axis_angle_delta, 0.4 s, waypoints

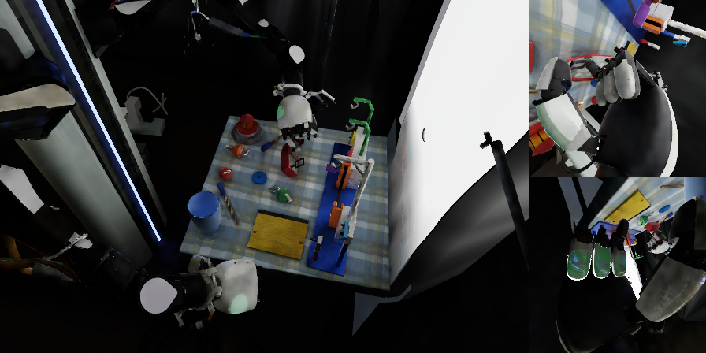R 350 -300 113, -34 83 -45, -92 -18 36, 65, tips 47 123 71, 58 37 85, 27 85 -4, 45 78 -12, 57 81 -32. L 452 138 53, -18 -12 -98, 18 -98 9, 25, tips 37 -98 72, 40 -51 79, 18 -76 6, 34 -76 -8, 48 -75 -21. Camera 505 -573 815, -13 59 -79, 98 21 0

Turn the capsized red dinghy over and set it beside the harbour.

right position: 0.0 0.0 0.0; gripper: 7.1; thumb: 0.0 -0.1 0.0; index: 0.0 0.0 0.0
left position: 0.3 -0.1 0.4; rotation: -0.03 -0.86 -0.51 16.6; gripper: 1.0
